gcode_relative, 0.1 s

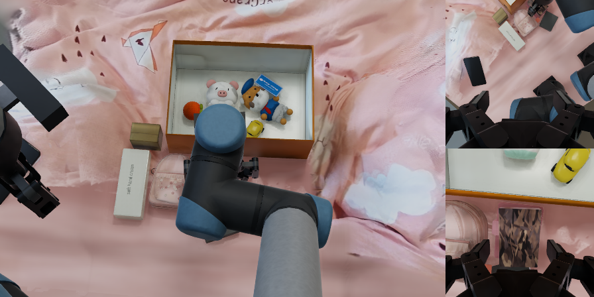R 377 -65 46, 1 0 -100, 12 -99 0, 75. L 242 157 462, 0 0 -100, -65 -76 0, 85. Camera 83 -93 1071, 33 3 -94, 8 -100 0

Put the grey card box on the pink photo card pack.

T1 G91 G1 X-18.1 Y-0.4 Z5.0 A0.4 B-2.0 C3.8 S84.9
